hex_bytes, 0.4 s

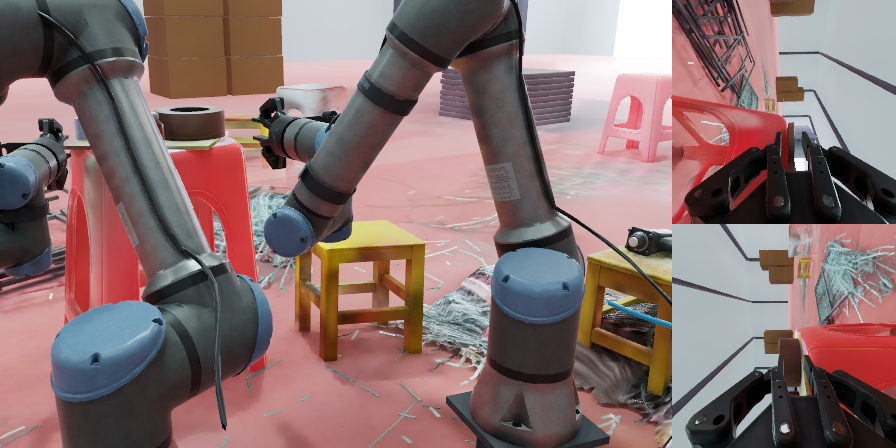R -152 193 1273, -52 2 85, 1 100 -1, 30. L -538 226 1254, -13 -1 99, 0 -100 -1, 31. Camera 730, 0 29 96, 100 0 0

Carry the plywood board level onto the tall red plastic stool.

8017F17B7800800800A787FF80D6E3800800800A4A
